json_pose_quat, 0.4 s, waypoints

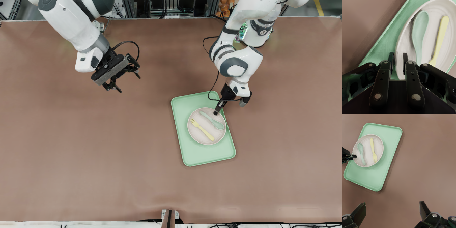R 480 -147 307, 17 37 -92, 53 -82 -23, 86. L 495 248 35, 42 -30 -86, 69 -50 52, 16. Camera 828 27 937, -34 -2 -94, 0 100 -2
{"right": {"position": [0.480, -0.147, 0.307], "rotation": [0.159, -0.944, -0.259, -0.132], "gripper": 0.086}, "left": {"position": [0.495, 0.248, 0.035], "rotation": [0.236, 0.858, 0.438, 0.125], "gripper": 0.016}}

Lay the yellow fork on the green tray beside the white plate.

{"left": {"position": [0.476, 0.261, 0.087], "rotation": [0.215, 0.866, 0.437, 0.115], "gripper": 0.031}}
